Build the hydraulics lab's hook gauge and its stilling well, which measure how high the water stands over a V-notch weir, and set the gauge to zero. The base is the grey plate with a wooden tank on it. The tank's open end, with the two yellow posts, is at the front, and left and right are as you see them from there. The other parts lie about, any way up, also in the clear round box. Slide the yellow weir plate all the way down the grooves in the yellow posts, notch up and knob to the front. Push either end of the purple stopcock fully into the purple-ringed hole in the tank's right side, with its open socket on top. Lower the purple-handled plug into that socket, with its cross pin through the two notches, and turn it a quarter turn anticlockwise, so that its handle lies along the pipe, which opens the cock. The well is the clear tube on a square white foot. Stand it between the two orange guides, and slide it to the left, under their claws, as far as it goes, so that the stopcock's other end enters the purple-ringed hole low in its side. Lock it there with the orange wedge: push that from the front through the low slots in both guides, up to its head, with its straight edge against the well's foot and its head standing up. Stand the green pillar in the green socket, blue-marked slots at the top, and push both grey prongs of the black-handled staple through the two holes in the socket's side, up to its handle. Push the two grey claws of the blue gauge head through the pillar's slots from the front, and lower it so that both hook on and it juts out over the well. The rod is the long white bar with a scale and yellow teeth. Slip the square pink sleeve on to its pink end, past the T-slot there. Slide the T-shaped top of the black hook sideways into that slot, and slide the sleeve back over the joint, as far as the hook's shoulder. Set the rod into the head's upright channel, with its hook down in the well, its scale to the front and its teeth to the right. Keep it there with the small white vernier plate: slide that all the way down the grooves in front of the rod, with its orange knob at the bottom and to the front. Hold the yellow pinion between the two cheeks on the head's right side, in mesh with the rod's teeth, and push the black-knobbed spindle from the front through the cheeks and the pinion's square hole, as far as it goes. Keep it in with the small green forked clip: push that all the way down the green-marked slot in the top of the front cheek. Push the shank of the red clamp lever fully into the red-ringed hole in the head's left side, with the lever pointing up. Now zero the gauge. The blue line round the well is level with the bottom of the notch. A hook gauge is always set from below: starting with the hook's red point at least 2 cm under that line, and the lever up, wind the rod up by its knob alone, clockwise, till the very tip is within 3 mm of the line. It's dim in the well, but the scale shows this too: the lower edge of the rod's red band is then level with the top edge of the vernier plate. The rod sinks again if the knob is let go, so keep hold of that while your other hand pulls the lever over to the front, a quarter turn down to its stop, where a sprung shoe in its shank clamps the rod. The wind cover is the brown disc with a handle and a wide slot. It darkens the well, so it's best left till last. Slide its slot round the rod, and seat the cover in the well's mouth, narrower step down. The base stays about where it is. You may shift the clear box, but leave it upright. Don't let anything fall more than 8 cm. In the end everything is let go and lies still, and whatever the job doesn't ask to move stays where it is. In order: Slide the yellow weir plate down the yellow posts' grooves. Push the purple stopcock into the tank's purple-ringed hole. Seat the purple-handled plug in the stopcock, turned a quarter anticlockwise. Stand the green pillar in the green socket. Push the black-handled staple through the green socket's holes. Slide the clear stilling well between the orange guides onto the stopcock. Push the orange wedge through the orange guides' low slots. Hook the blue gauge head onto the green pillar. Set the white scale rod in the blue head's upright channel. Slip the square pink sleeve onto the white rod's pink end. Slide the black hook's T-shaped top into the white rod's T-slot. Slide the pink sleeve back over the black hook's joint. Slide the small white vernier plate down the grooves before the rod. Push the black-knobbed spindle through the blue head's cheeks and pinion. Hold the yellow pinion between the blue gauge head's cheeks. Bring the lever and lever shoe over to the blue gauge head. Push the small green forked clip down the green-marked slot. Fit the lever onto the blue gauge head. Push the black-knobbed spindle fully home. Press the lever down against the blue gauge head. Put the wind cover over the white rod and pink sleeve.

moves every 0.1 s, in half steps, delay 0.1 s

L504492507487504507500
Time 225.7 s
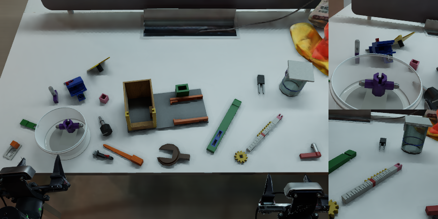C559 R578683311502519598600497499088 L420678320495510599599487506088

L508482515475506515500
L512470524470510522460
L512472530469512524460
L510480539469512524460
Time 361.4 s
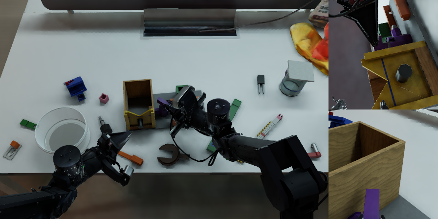C559 R501693372420523556558503582012 L474684340567521571476597493025

R497500497502472500490
R497500497502470500490
R497500497502470500490
R497500497501472498490
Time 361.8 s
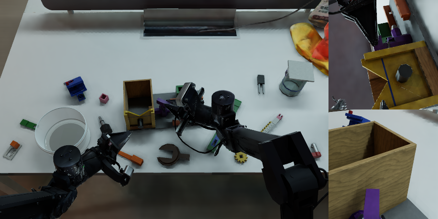C559 R501693372412523542544503590012 L474684340567521571476597493025

R497500497502472500490
R497500497502470500490
R497500495504472499490
R497500495504474499490
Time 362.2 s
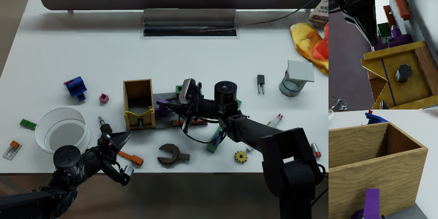C559 R501693372406523527529503596012 L474684340567521571476597493025

R497498495502476500490
R497500495502478500490
R497500495502480500490
R497500495502480500490
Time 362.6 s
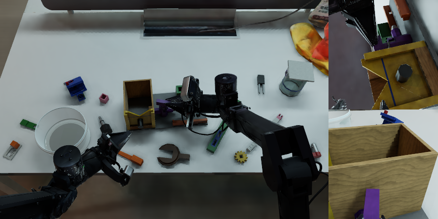C559 R501693373404523515516502599012 L474684340567521571476597493025

R497500495502482500490
R496500493502484501490
R496500493500486502490
R497500495500486502490
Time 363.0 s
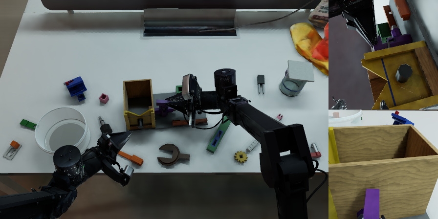C559 R501693373403523507508502600012 L474684340567521571476597493025

R497500495500484500490
R496500493500484500490
R496500493502486500490
R496500493502486501490
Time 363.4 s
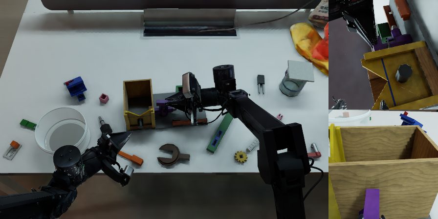C559 R501693373403523500500502600012 L474684340567521571476597493025

R496500493500486502490
R496500493500486502490
R496500493500486502490
R496500493500486502490
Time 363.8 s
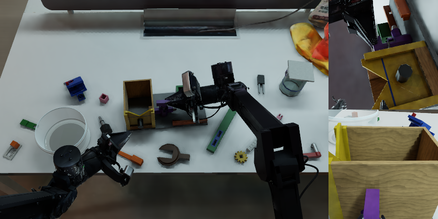C559 R501693373403523493493502600012 L474684340567521571476597493025

R496500493502486500490
R496500491502486500490
R496500491502492501490
R496500491500498502490
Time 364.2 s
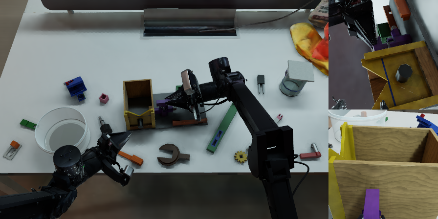C559 R501693373404523486486502599012 L474684340567521571476597493025

R494500493
R495500495
R493500496
R495500495
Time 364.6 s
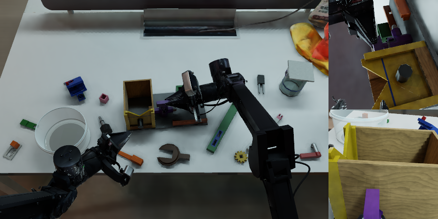C559 R501693373403522486486501599012 L474684340567521571476597493025

R495500497
R495500497
R495500497
R495500497
R497500497
